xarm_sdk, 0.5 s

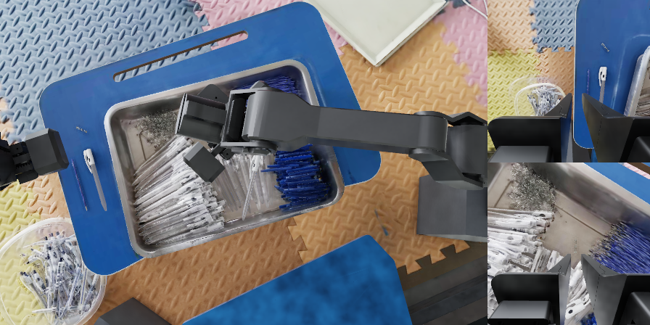R 317 42 52, 32 14 -94, 41 -91 0, 13. L 366 374 119, 14 0 -99, -5 -100 -1, 13. Camera 137 81 761, 16 -7 -98, -38 -92 0
right.set_servo_cartesian([316.6, 42.2, 52.3, -179.8, -20.3, 24.2])
right.set_gripper_position(127)
left.set_servo_cartesian([366.2, 374.0, 119.3, -179.6, -7.9, -2.9])
left.set_gripper_position(125)

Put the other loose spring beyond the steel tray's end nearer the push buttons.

right.set_servo_cartesian([324.3, 45.0, 45.5, -179.8, -20.2, 24.3])
right.set_gripper_position(136)
left.set_servo_cartesian([366.2, 374.0, 119.5, -179.6, -7.9, -2.9])
left.set_gripper_position(127)
